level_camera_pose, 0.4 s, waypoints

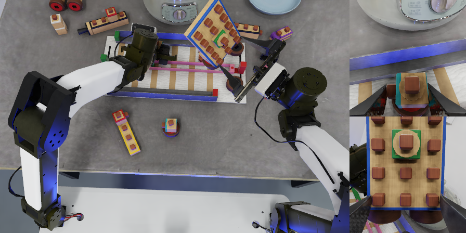R 132 559 368, -74 1 67, 61 -39 68, 77. L -68 747 516, 18 65 73, 97 0 -24, 43. Camera 795, -1 94 35, 100 1 0
R533640342426501567561461568077 L483687379518565573597500476043

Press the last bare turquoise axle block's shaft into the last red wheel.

R533640342426501567561460568036 L482691377517569570597501476000
